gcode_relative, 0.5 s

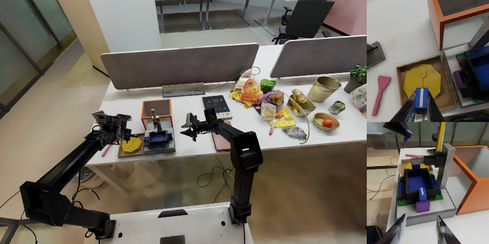R 426 -87 146, 18 92 -34, 98 -19 0, 36. L 417 221 176, 65 -4 -76, -21 -97 -13, 14. Camera -89 -68 831, 64 -3 -77, -9 -100 -3

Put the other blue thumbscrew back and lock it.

T1 G91 G1 X0.0 Y0.0 Z0.0 A0.0 B0.0 C0.0 S36.2
T2 G91 G1 X5.1 Y-48.8 Z-1.5 A-7.0 B-18.0 C7.9 S0.0
